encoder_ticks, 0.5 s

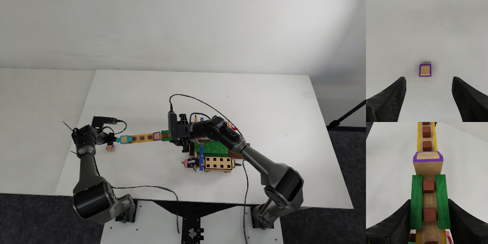R joints 49 97 -92 22 51 -63, 257 97 267, 19 65 -73, 93 12 35, 42. L joints 28 79 -55 -9 51 35, 285 421 146, 35 8 -93, -2 -100 -10, 60. Camera -81 34 996, 48 3 -88, 4 -100 -1
2600,3152,997,2295,2628,1328,42,2370,2952,1420,1943,2624,2444,60

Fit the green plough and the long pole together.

2655,3314,842,2318,2710,1364,0,2396,3119,1384,1961,2639,2425,60
